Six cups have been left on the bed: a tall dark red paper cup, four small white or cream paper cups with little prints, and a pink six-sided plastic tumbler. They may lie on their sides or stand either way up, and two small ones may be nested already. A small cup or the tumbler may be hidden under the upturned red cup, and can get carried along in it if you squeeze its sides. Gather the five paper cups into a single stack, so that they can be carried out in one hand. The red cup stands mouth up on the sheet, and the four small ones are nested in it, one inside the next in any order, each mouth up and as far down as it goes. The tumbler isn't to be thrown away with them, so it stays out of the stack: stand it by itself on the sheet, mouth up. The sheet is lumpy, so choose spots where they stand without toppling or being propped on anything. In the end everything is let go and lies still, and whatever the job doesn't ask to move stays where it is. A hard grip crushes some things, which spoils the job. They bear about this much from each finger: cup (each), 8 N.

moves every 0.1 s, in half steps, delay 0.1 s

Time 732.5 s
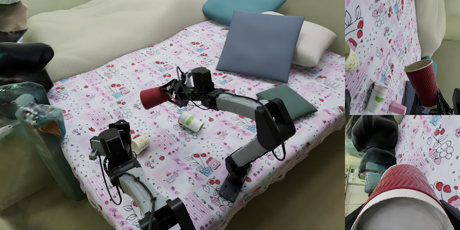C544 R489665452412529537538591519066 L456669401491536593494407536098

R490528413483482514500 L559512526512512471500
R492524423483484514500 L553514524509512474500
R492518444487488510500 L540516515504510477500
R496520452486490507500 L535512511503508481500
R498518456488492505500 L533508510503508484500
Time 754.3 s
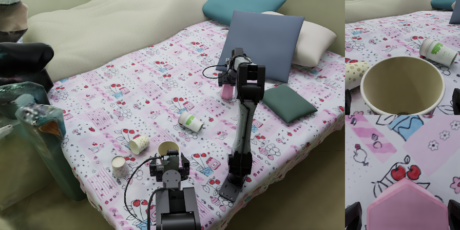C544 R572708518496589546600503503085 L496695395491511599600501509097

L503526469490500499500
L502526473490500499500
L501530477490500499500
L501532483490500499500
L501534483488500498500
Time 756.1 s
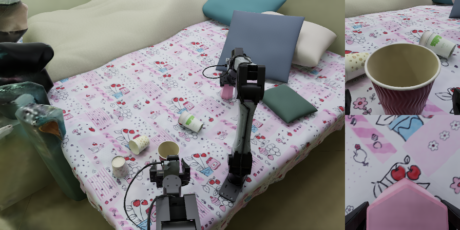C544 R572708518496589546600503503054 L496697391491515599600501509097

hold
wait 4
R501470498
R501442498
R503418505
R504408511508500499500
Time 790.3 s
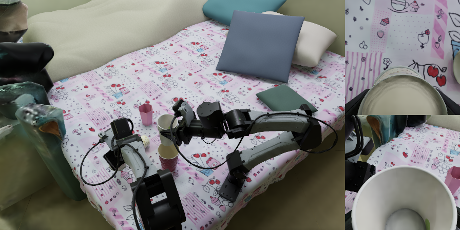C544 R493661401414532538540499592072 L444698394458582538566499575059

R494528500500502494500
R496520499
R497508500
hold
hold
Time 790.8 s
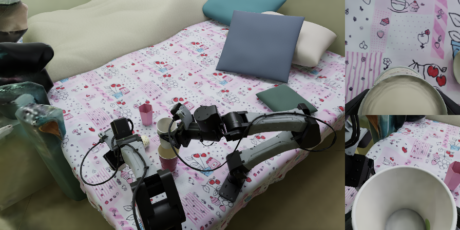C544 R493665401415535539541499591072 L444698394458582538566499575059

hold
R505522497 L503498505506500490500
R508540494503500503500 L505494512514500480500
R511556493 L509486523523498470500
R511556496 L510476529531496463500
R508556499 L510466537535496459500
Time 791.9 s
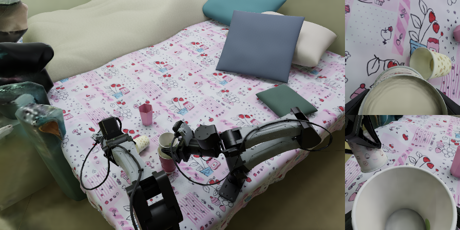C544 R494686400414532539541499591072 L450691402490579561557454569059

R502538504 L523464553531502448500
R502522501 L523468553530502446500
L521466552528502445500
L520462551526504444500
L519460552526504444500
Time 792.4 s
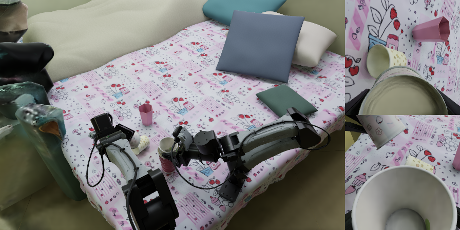C544 R494691400414533539541498591072 L455684410513566574539428558059

L519460552524504444500
L517462551522506443500
L516462550522506443500
L513462550521508441500
L511466543517508443500
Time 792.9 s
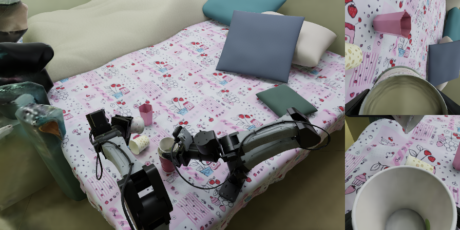C544 R494691400414533539541498591072 L459676420532545583514411543059

L507478532510506454500
L503482524506506458500
L498484524507506464500
L495484525507508467500
L496490520505506470500
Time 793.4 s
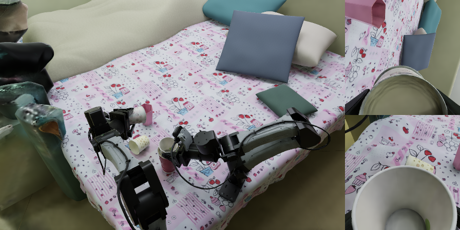C544 R494691400414533539541498591072 L461671426544530585495407535059

L494496516502506476500
L493496515502504479500
L490494515504506480500
L490494515504506477500
L490496515502506479500
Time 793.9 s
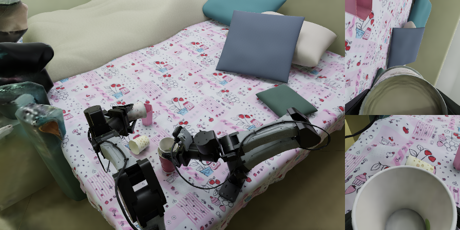C544 R494691400414533539541498591072 L462668429549520585485406531059

L489502509500504484500
L489506507499502489500
L488504505
L486508504
L486510504
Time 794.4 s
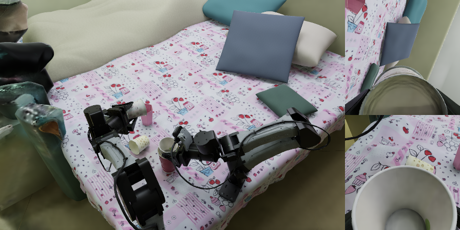C544 R494691400414533539541498591072 L462667429551517584479407532059

L486510504
L488508505
L492502504
L497496503
L499494502
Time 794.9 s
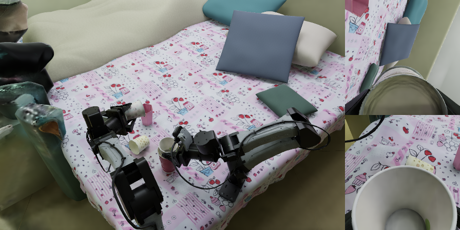C544 R494691400414533539541498591072 L460669430551517584478408532059

hold
hold
hold
hold
R502500501500500500527
R502500501500500500527
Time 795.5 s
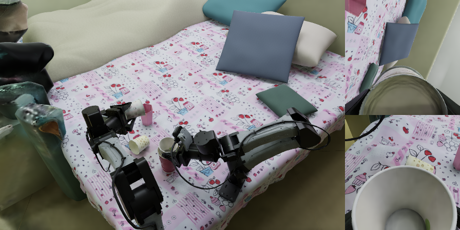C544 R494691400414533539541498591084 L460668430552516584478408531059

R500500500500500500513
hold
hold
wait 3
R518488491
R534478484
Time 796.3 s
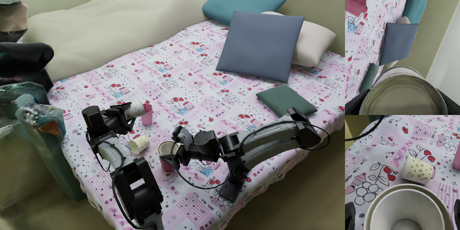C544 R495692400415536539541496591097 L460668430552516584478408531058

R549456476
R553434474498506512500
R540420487487510518500
R527412502477516525500
R501420517462516526500
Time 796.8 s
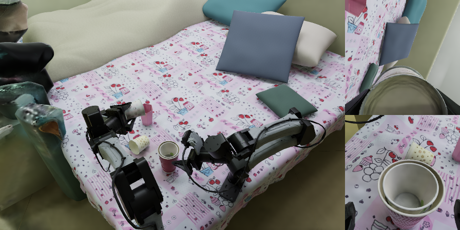C544 R505688395415538536537495593097 L460668430552516584478408531058

R480430520452512525500
R465436523447504526500
R456442512446492527500
R451446506446484527500
R448446500446478530500
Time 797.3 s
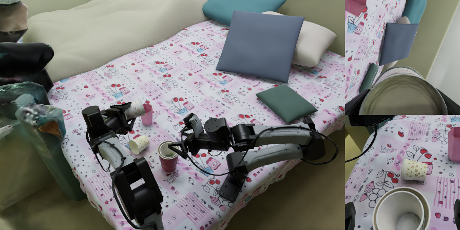C544 R500679404413535536546527585097 L460668430552516584478408531058

R446446502446474530500
R448448503446472530500
R451450506446472530500
R454452505446470530500
R457456508444470529500
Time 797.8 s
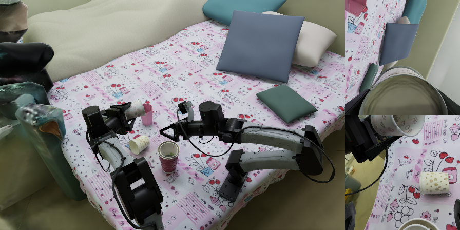C544 R491674412406528521533559574097 L460668430552516584478408531058

R460458510444472526500
R463460516445472524500
R466458521445474524500
R470460527444474523500
R470460530444472520500
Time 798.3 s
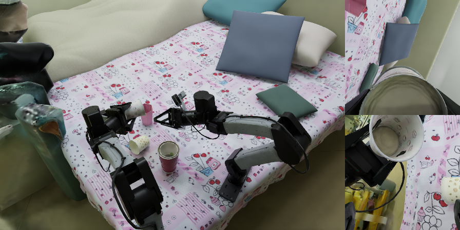C544 R484671421401516503516584553097 L460668430552516584478408531058

R473462532446474517500
R477466528454476514500
R481468523461480512500
R485470518469484508500
R487472518476486506500
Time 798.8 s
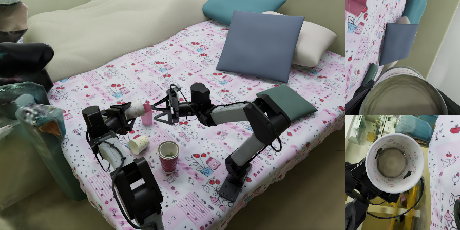C544 R480669429401506490503595530097 L460668430552516584478408531058

R490472518482488506500
R492474519485490506500
R492476519488492505500
R490476521488492505500
R490476521488494505500
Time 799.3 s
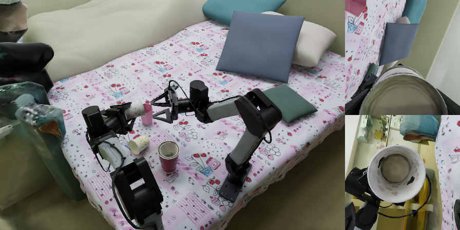C544 R479668432401503485499598521097 L460668430552516584478408531058

R490476518490494505500
R492478512493496502500
R494480510
R495480509
R495480509
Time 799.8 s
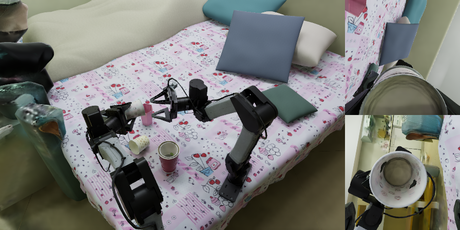C544 R479668433402501483498599517097 L460668430552516584478408531058

R495480509
R495480509
R496486507
R497494503
hold
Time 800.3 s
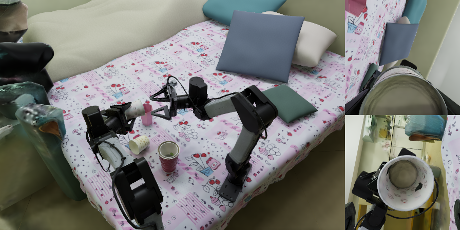C544 R478665434402500482497599517097 L460668430552516584478408531058

hold
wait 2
R488502498499502504500
R479504498498506506500
R468508494495506506500
R464510490493506502500
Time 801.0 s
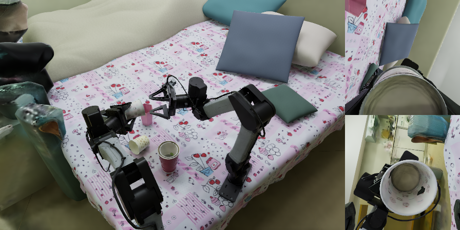C544 R476664435402497483494598518097 L460668430552516584478408531058

R465512492493506499500
R473504495496506502500
R476500498499506502500
R477496499
R476494498
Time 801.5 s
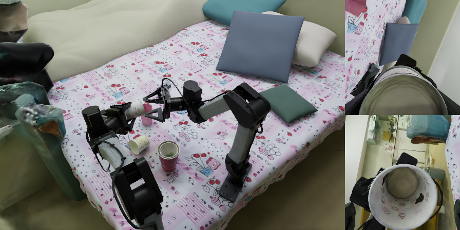C544 R471666433401497484494599515097 L460668430552516584478408531058

R474498496
R475500495
R480500496
R487500497
R490500497
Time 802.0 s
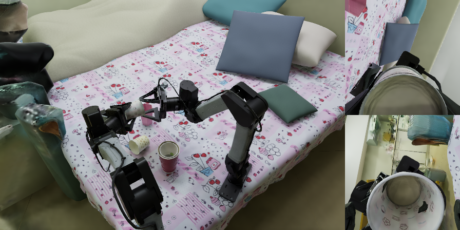C544 R468666433401497485494599515097 L460668430552516584478408531058

R493500496
R493500496
R494500495
R495500496
hold
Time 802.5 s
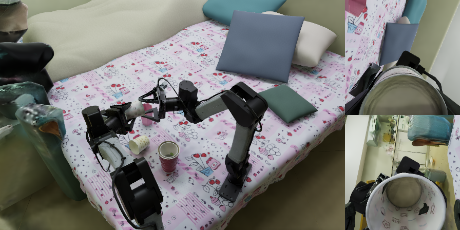C544 R467666433401497485494599515097 L460668430552516584478408531058

hold
hold
hold
hold
R500500497502500501472
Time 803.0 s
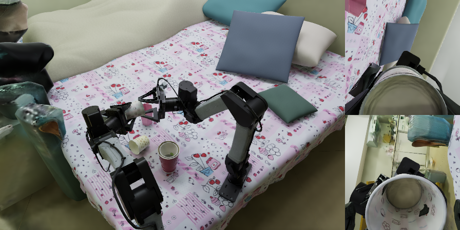C544 R467666433401497486494599515097 L460668430552516584478408531058

R500500500502500501472
R500502500500500500486
hold
hold
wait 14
L501502498500500500540
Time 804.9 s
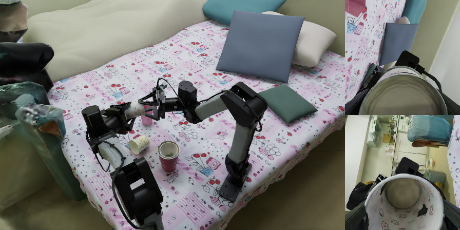C544 R467666433401496486494599515071 L460668430551516584478407531058

L501502498500500500540
L501504498500500500519
hold
hold
hold
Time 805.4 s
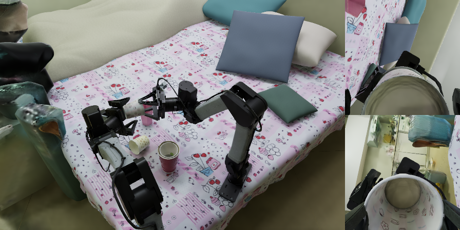C544 R467665433401496486494599515071 L460668430551516584479407531097

hold
hold
L485494474
L470488449
L470480449
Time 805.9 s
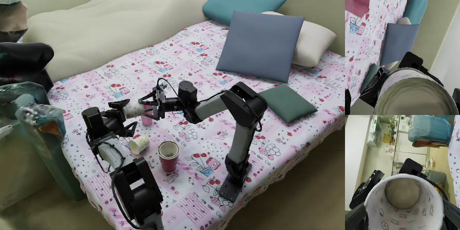C544 R467665433401496486494599515071 L458672428551518584477409534097

R521502502504502498500 L476468448499498502500
R543502508511504496500 L486460449496498502500
R540496505523508491500 L497472463487492500500
R527482505539512488500 L500484482479486500500
R512472502551512486500 L504496495472482500500
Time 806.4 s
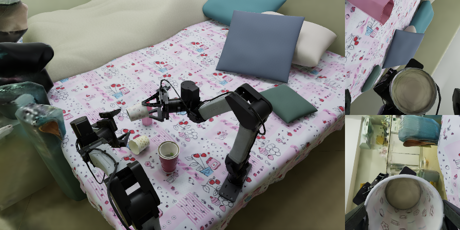C544 R472670432401507488505599516071 L453677420547527584468416545098

R502462510561512486500 L500496503469478503500
R496444515566512487500 L499482510472478508500
R491436511565510485500 L500476513471478510500
R492434506564508480500 L498480512469476508500
R495434506561506478500 L495486512468474507500
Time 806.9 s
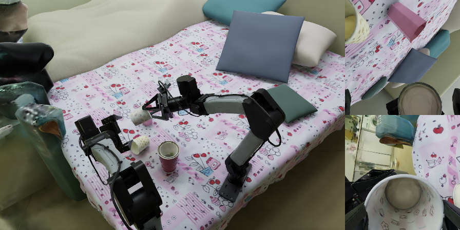C544 R473670431405530495526589538071 L454683418538550578459433562098

R498436499558504475500 L495502509465472504500
R501438496553502471500 L495512509462472502500
R505442488549500470500 L494530508459472499500
R510446485547498469500 L494542508457470498500
R515456479541496467500 L495552506459470499500
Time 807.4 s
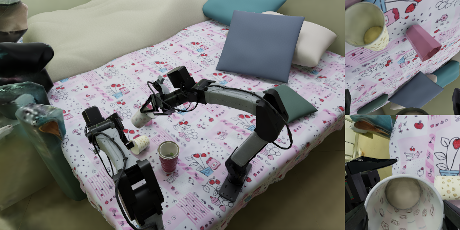C544 R474666424418557501547567557071 L454689417528571565449454572098

R518460476538496467500 L498554506460470498500
R520470473536496467500 L500560503459470499500
R522482471533494465500 L502566501459470499500
R526494472529494462500 L502562501463472500500
R528496474529494462500 L502554501467474501500
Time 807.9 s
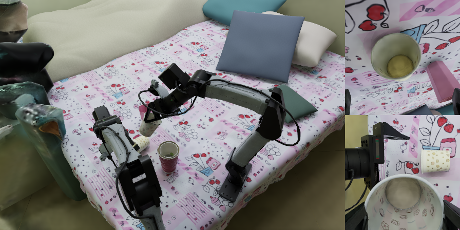C544 R481666412439579503557542571071 L456704415522587545437477574098

R533498473528492464500 L497528503480480502500
R531498476527492468500 L496506507492486504500
R519492490522496480500 L496490507497492503500
R515492494521496484500 L498486509500494503500
R517492496519496484500 L499486510
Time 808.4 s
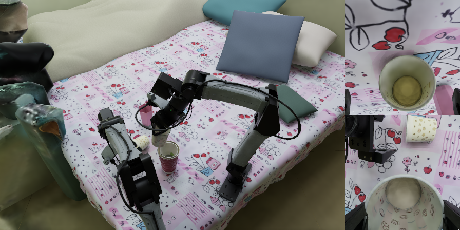C544 R488670404460591508558518579071 L456709414519590539432484572098

R516492493517496486500 L502488510
R510490495516496490500 L504492508
R504488501512498495500 L505496504
R503488503511500496500
R503488503511500496500
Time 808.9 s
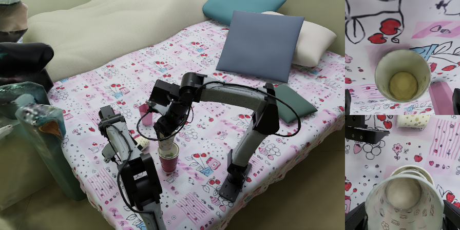C544 R493671401470595512556507583071 L456707416518590539431483570098

R504488498511498496500
R504488498511498496500
R504490498511498496500
R500488503510500498500
R495486506507502501500
